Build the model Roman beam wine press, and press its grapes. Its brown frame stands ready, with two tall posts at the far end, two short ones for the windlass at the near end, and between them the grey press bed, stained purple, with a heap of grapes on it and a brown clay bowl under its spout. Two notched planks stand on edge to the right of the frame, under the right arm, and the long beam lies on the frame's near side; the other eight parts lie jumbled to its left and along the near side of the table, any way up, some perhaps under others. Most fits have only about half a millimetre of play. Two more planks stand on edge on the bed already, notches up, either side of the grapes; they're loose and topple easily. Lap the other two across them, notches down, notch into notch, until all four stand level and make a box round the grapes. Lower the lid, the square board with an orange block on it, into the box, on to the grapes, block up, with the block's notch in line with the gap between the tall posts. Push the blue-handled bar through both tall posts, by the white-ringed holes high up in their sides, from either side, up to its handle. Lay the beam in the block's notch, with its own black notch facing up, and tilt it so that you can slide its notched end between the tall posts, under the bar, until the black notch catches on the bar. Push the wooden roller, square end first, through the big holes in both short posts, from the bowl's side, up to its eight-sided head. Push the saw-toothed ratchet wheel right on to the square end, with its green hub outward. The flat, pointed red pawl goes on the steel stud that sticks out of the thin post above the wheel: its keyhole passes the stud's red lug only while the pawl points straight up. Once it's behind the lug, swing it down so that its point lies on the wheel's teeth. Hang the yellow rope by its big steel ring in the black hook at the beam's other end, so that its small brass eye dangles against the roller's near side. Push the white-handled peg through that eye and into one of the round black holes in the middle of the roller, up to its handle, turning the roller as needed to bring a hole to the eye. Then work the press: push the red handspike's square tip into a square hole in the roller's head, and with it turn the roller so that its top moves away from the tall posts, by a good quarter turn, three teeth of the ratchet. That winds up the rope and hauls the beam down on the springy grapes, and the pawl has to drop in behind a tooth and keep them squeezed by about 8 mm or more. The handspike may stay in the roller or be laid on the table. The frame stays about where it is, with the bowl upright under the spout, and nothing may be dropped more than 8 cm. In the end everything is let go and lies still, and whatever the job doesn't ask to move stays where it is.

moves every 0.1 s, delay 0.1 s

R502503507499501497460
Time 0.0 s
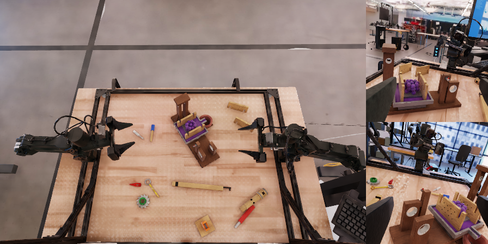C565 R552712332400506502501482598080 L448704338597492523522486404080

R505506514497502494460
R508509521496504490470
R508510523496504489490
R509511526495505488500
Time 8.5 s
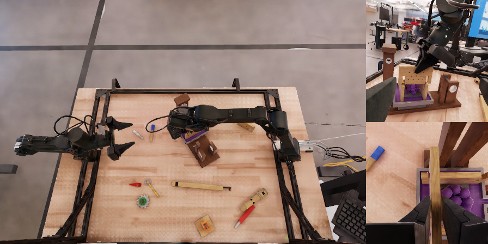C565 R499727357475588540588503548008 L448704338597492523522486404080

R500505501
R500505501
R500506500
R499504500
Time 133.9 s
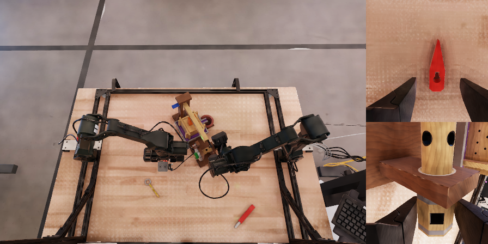C565 R536743339475572565470430565032 L476759324500600497400500498041

L500505500
L500502500
R499500498 L500501500501499500466
L500500501500499500466
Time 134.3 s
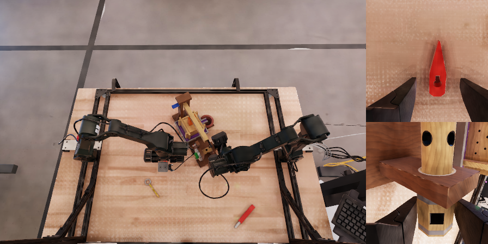C565 R536743339475572565470430565032 L476760324500600497400500497029

L500500501500500500478
L500501500500500500492
L500500500501500500492
L500500500500500500492
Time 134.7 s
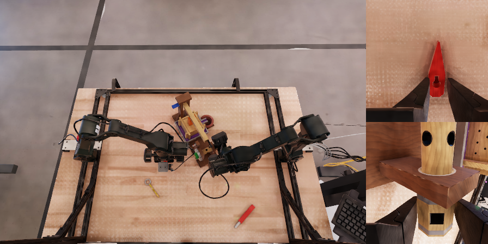C565 R536743339475572565470430565032 L476760324500600497400500497016

hold
R498499499
hold
R498499499
L499492500
L499484501
L501480500
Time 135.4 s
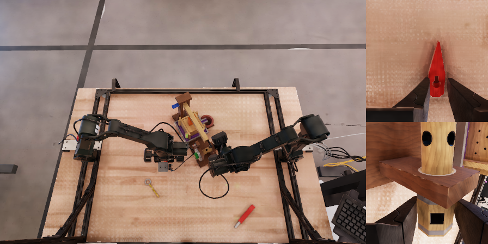C565 R536743339475572565470430565032 L476758324500600497400500497016

L501481500
R498499499 L501489499
L501496499
hold
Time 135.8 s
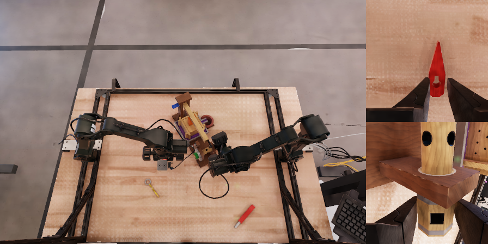C565 R536743339475572565470430565032 L476753324499600497400499497016

hold
hold
R498499499
hold
hold
hold
R498499498
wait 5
L502498500497495496490
L506495500494490490490
L510492501489482483490
L513490501487478479490
